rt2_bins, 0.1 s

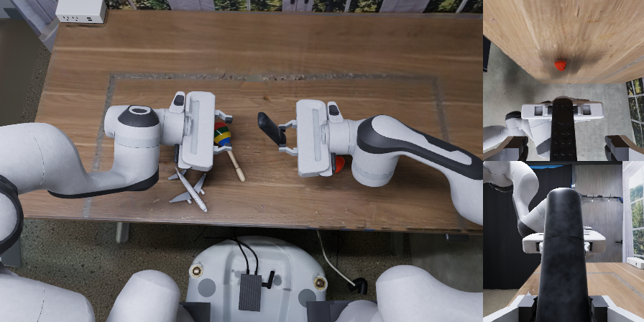R 456 -49 175, 3 100 -8, 100 -3 -1, 40. L 464 90 193, -2 -98 -21, 100 -2 0, 61. Camera 65 57 1065, 35 0 -94, -1 -100 0

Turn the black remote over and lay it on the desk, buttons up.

0 126 131 130 134 127 128 139 125 127 131 121 128 128 56
